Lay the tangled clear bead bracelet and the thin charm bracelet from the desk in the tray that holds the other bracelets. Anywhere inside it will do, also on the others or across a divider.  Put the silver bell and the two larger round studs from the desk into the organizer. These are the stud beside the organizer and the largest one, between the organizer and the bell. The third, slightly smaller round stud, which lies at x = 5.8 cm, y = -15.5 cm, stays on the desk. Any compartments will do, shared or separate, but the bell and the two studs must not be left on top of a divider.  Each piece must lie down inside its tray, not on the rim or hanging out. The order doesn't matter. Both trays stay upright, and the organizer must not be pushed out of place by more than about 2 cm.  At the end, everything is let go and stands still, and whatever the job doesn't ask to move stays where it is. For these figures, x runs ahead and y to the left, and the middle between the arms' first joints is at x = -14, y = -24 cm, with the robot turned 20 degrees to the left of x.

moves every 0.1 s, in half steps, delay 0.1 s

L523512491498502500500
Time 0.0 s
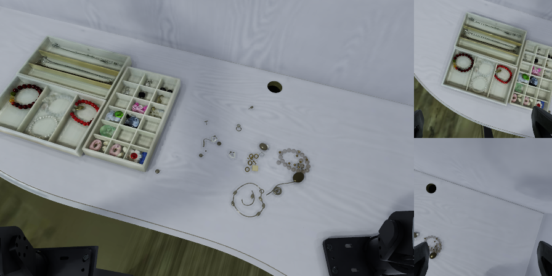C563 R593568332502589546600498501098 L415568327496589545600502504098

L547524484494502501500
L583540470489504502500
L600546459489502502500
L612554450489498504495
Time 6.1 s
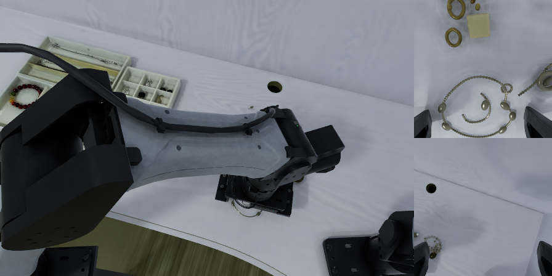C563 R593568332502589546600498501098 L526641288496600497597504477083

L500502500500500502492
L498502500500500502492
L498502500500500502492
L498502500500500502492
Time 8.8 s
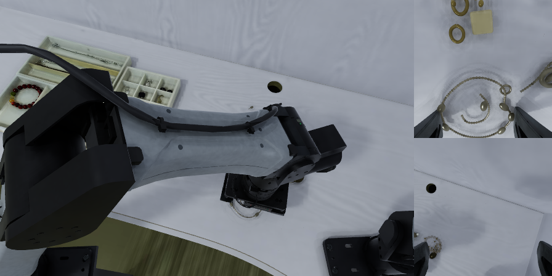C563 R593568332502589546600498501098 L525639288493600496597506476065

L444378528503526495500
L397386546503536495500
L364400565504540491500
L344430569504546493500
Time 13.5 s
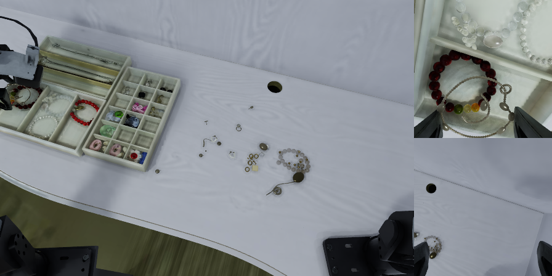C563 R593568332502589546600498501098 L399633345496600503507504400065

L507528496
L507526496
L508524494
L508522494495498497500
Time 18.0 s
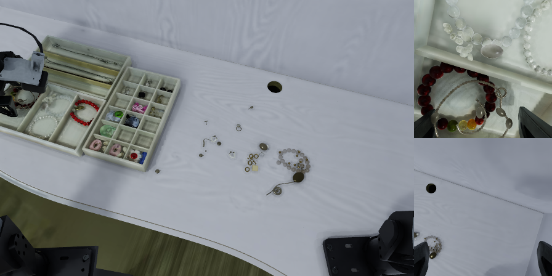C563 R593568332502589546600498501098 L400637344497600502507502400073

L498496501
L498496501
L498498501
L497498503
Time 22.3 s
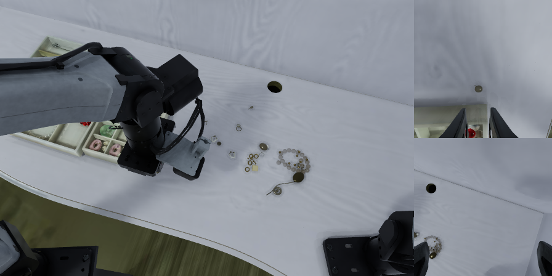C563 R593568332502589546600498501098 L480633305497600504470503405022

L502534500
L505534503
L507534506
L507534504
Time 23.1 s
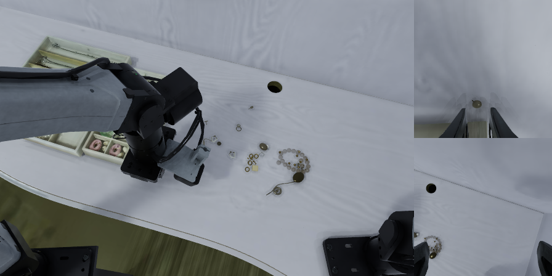C563 R593568332502589546600498501098 L480639304498600505470504405022

L503520503
L503514503
L502514500
L500514500
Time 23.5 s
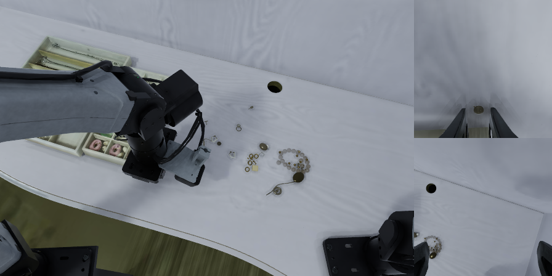C563 R593568332502589546600498501098 L480640304498600505470504405022

L500514500
L500512500
L500506500
L500504500
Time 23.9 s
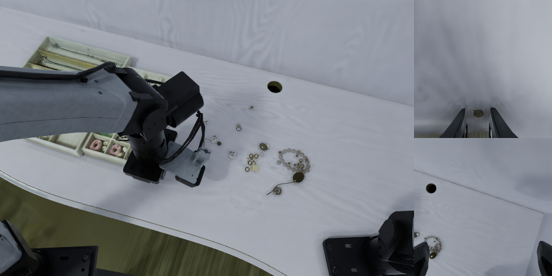C563 R593568332502589546600498501098 L480641304497600504470503405022

L500504500
L500506500
L500506500
L500504500
L500504500
L500504500
L500504500
L500504500
L500508500
L500510500
L500510500
L500510500
L498510500
L498510500
L498510500
L498510500
L498510500
L498510500
L499510498
L499510498
L498510500
L498510500
L498510500
L498508500
L498506500
L498506500498500501495
L498506500498500501495
L500506500498500501492
L499506498498500500492
L499506498498500500494
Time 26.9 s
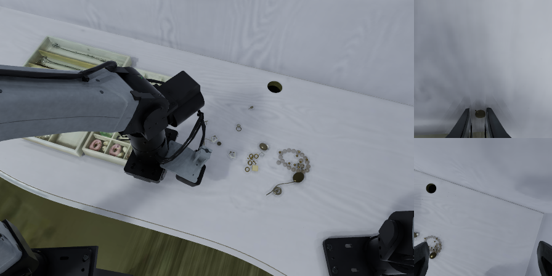C563 R593568332502589546600498501098 L481641305497600504470503405013

L499506498498500500495
L497506495498502501495
L497506495498502501495
L497506495498502501495
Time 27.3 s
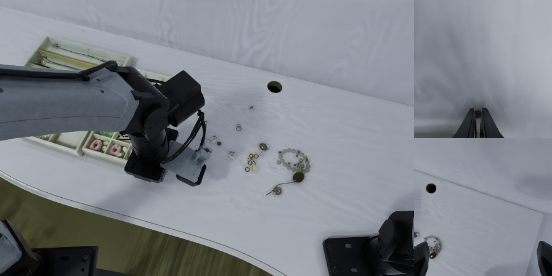C563 R593568332502589546600498501098 L481641305497600504470503405007

L497506495498500500495
L497506495498500500506
L497506495
L497506495
L495506495
L495506495
L497506493
L497506493
L497506493
L495506495
L495506495
L495506495
L497506493
L497506493
L497486493
L495468495
L497448495
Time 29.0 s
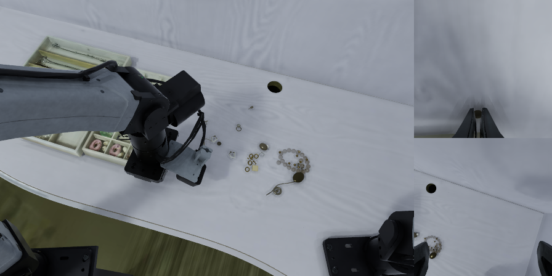C563 R593568332502589546600498501098 L481641305497600504470503405007

L499428498
L491416521
L478412540
L458430564503498497500
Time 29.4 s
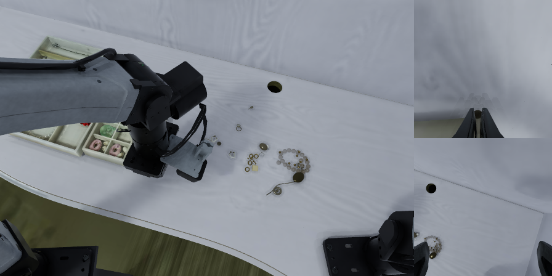C563 R593568332502589546600498501098 L480636306496600503471501404007

L447450576
L455480561
L470506542498508500500
L485506519498510500500
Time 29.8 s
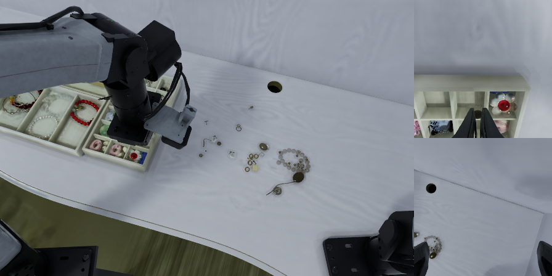C563 R593568332502589546600498501098 L472632318496600502476501403007

L499494512503508497500
L504484507505506495500
L503482507505504495500
L501480504503504497500
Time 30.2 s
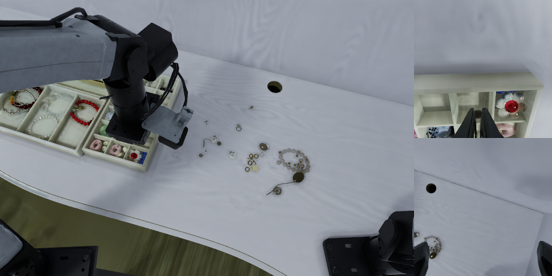C563 R593568332502589546600498501098 L472634319496600502473501404007

L501482502
L500482502
L500482502
L501482502
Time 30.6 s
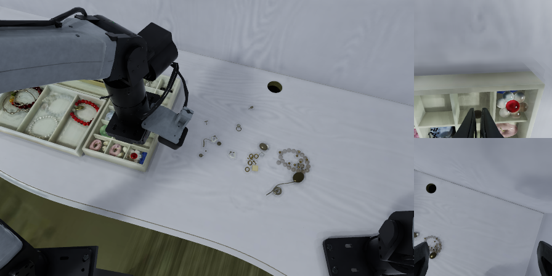C563 R593568332502589546600498501098 L472634319496600502471501404007

L502484500
L504490501
hold
hold
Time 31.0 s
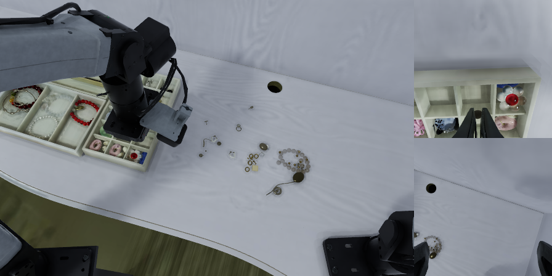C563 R593568332502589546600498501098 L472632320497600503471502404007

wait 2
L501512502
L501520502
L501528502
L501532502
L498538500
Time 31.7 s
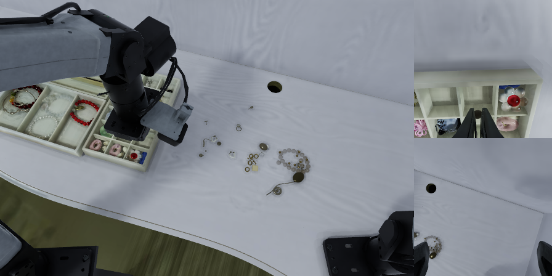C563 R593568332502589546600498501098 L473632320498600504471503404007

L496542499
L497546497
L497544497
L497536497
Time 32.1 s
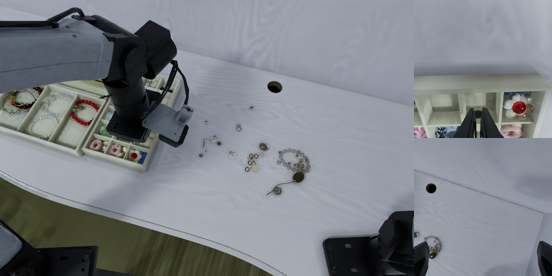C563 R593568332502589546600498501098 L473635321498600504471504404007

L497530497
L495526495
L493526494
L494526492
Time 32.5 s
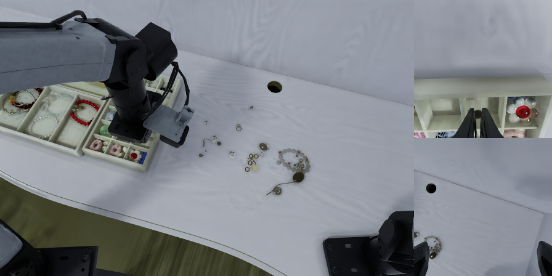C563 R593568332502589546600498501098 L473635321499600505471504404007

L494526492
L493522494
L497512497
L500504500
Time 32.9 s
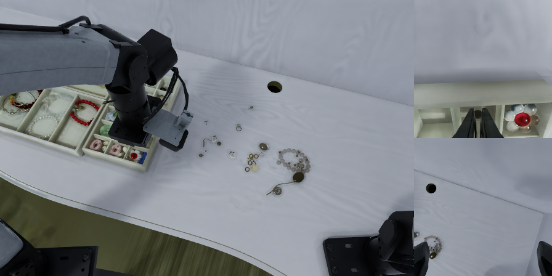C563 R593568332502589546600498501098 L472638320497600503472502404007

hold
hold
L500500500500500500514
L498500500500500500507
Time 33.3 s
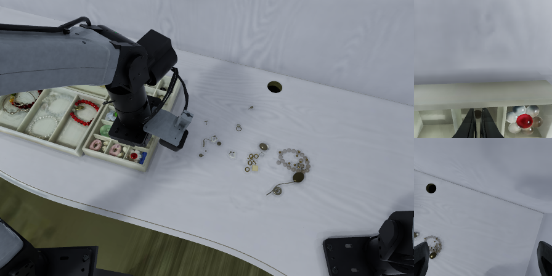C563 R593568332502589546600498501098 L472638320497600503472502404009

hold
hold
hold
hold
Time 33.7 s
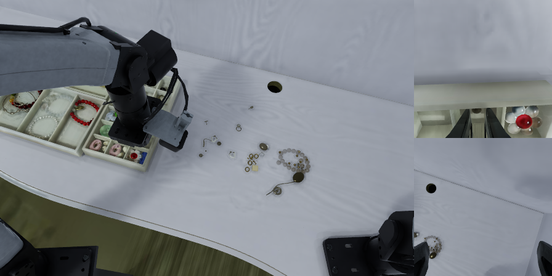C563 R593568332502589546600498501098 L472639320497600503472502404014

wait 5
L500480500
L502462500
L502440500
L505422503502502499500
L536412502502510499500
L564414496502518500500
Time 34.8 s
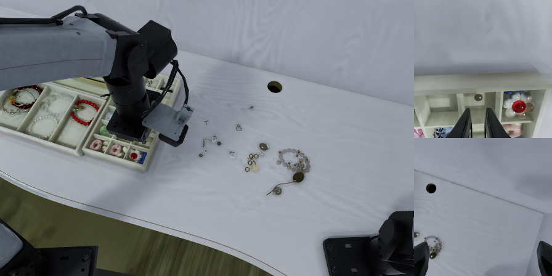C563 R593568332502589546600498501098 L473631322497600503471502404014

L609438492500526500505
L635472484495530503505
L641504484492528506506
L639514485492524506500
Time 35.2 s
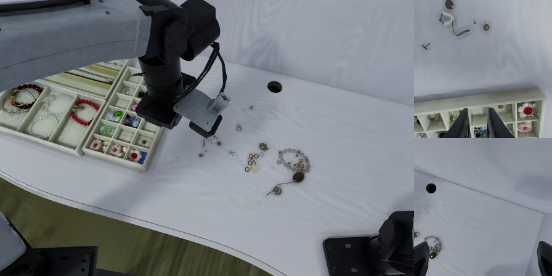C563 R593568332502589546600498501098 L492623322500600506457506410019

L613526489497520505500
L591540490497516503500
L549550491497512505500
L528554494497510503500
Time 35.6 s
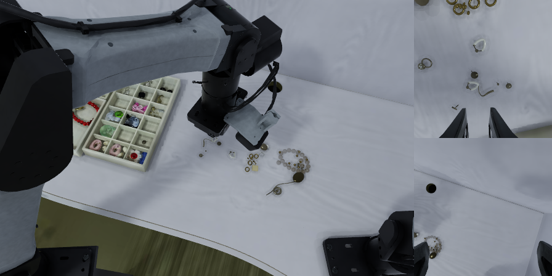C563 R593568332502589546600498501098 L512631320498600504444502417021

L516532500500506500500
L514514503
L510506500
L507506497
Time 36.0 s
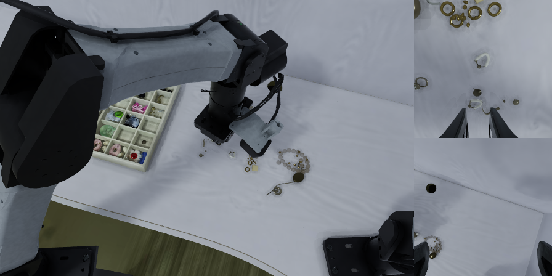C563 R593568332502589546600498501098 L513634321499600504443502418021

L507506497
L505506497
L504506499
L504504501
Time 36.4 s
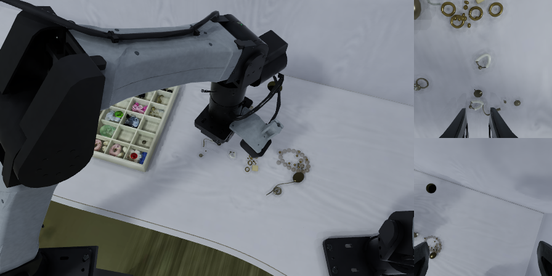C563 R593568332502589546600498501098 L513635321498600504443502418021

hold
L504498501
L504496501
L504496501
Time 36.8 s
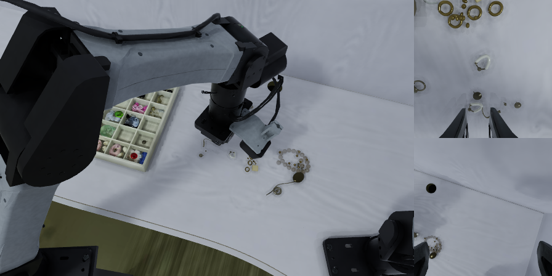C563 R593568332502589546600498501098 L513635321498600503443501418021

L504496501
L504496501
L502496500
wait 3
L500510498
L502518499
L501526496
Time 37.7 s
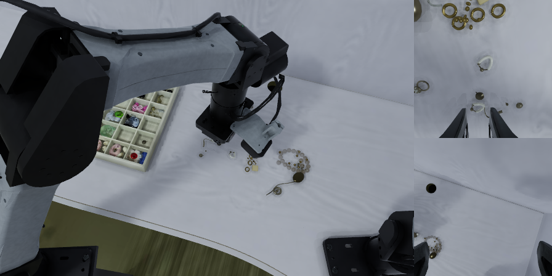C563 R593568332502589546600498501098 L514635321499600504442503418021

L497530493
L494536492
L493536494
L493534494
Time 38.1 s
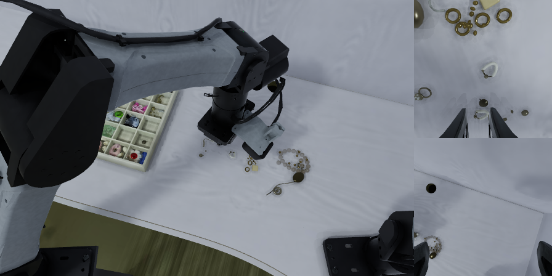C563 R593568332502589546600498501098 L515637321500600505442504419021

L492532492
L492526492
L492520492
L491518494
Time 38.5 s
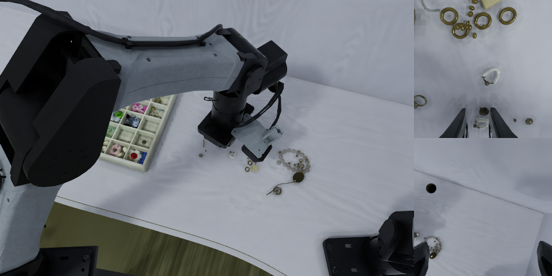C563 R593568332502589546600498501098 L515639321500600505442504419021

L491516494
L489516493
L489516493
L489514493
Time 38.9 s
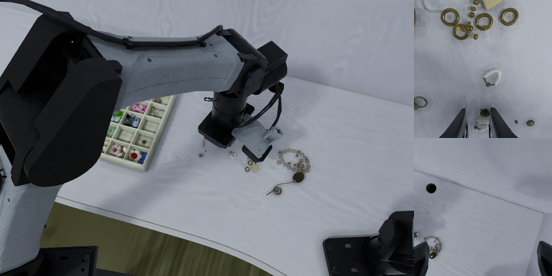C563 R593568332502589546600498501098 L515640321500600505442503419021

L493510496
L497504497
L496502499
L496504499
L497502497
L498504500
L496504499
L496504499
L496504499
L497504497
L499502498
L496502499500500502495
L496502499500500502495
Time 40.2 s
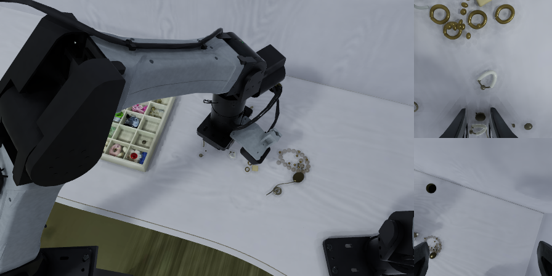C563 R593568332502589546600498501098 L514641321499600504442503419020

L497504497500500502492
L495502497500500502492
L495502497500500502493
L495502497500500502495
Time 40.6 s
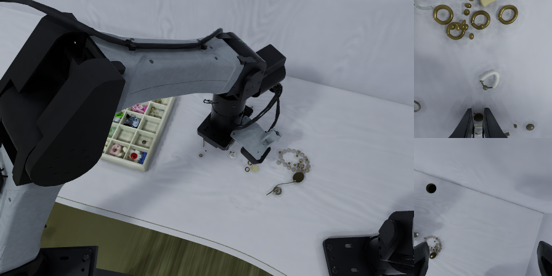C563 R593568332502589546600498501098 L514641321499600505442503418010

L495502497500500502495
L495502497500500502495
L495502497500500502495
L497502497500500502495
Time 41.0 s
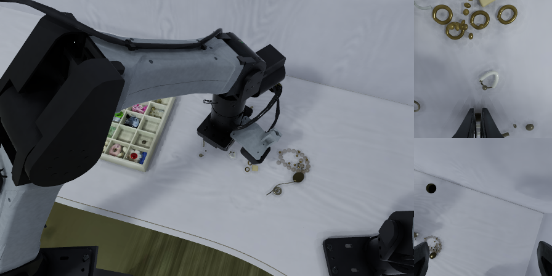C563 R593568332502589546600498501098 L514641321499600505442503418008

L495502497500500502506
L495502497
L497502497
L497502497
L495502497
L495502497
L495502497
L495502497
L495502497
L495502497
L497502497
L495502497
L495502497
L495486497
L495468497
L495448497497498503500
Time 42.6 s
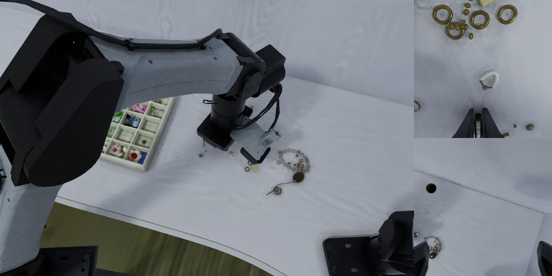C563 R593568332502589546600498501098 L514641321499600505442503418008

L494426499500496502500
L479406512502488499500
L454396520503482495500
L409406528505476495500
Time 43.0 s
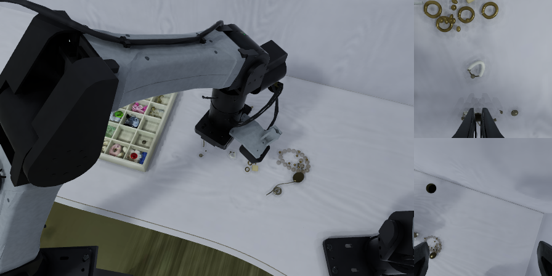C563 R593568332502589546600498501098 L511636319494600501445498417008

L374418540508470492500
L359442539506470493500
L371458542508472494500
L402472543511480490500
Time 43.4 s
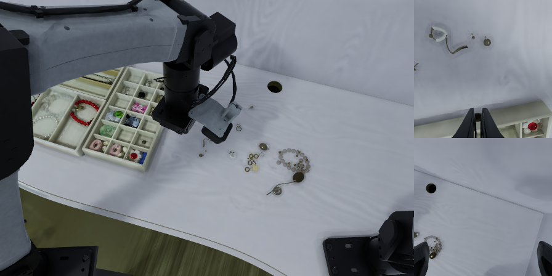C563 R593568332502589546600498501098 L487630323493600498462495408008

L419480541512484491500
L451492536514490491500
L476502533515494489500
L499494531517498490500
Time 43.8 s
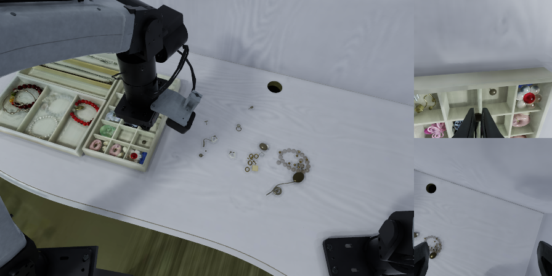C563 R593568332502589546600498501098 L474632325493600496472494404008

L510482529517502490500
L514470528517502490500
L513468525514502491500
L511468523512502493500
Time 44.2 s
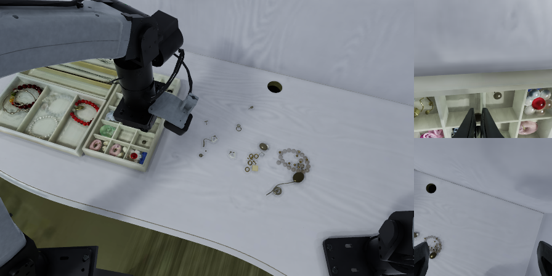C563 R593568332502589546600498501098 L474635326494600498472496404008

L510468521512502493500
L510468521512502493500
L508474518510502494500
L507484516507502497500
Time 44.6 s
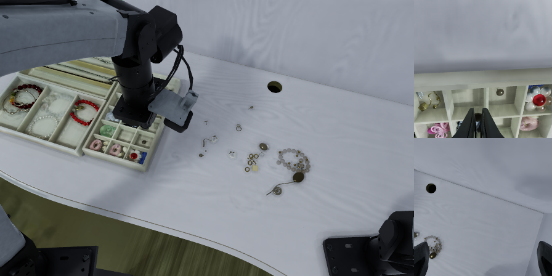C563 R593568332502589546600498501098 L474632327496600501472500404008

L502496509
hold
L498504500
L498504500
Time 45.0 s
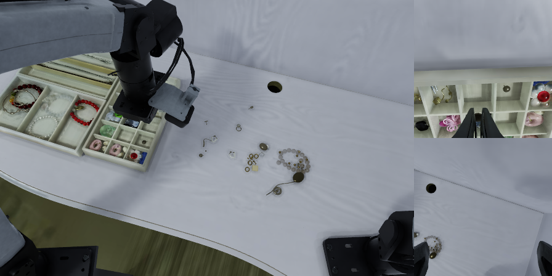C563 R593568332502589546600498501098 L475630329497600504471503404008

L498504500
L498504500
L498504500
L498504500
L498504500
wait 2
L500516500
L500526500
L500532500
L499534498
L497534495
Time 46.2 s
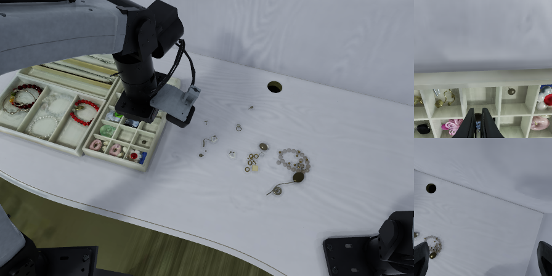C563 R593568332502589546600498501098 L476633330497600504471503404008

L496532493
L496532493
L496532493
L495528495
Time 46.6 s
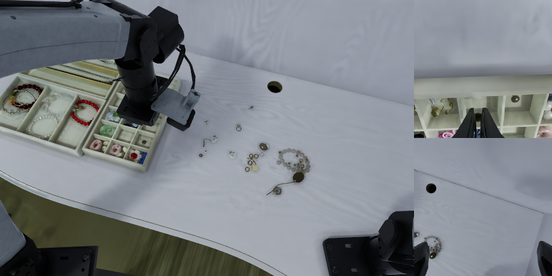C563 R593568332502589546600498501098 L476636330497600504471504404008

L496522493
L496516493
L494514490
L494514490
